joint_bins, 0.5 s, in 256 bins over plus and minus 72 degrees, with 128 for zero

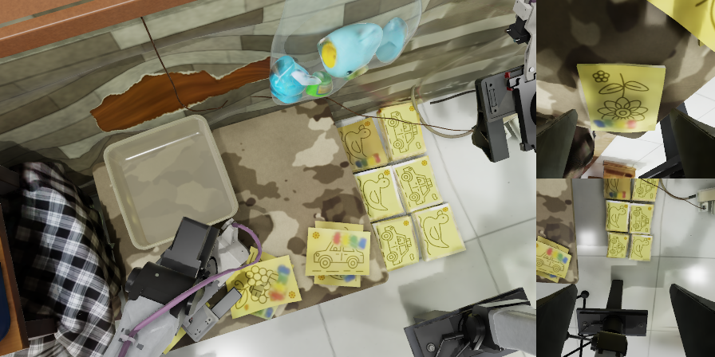R joints -10 86 111 -87 -6 -10, 280 -347 313, 47 3 -88, 2 -100 -2, 87. L joints -38 96 58 -50 1 25, 209 160 43, 2 -4 -100, -89 -45 0, 87. Camera 180 14 948, 20 -7 -98, -31 -95 0

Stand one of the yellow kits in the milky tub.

128 128 128 128 128 128 255 128 132 121 139 128 129 255
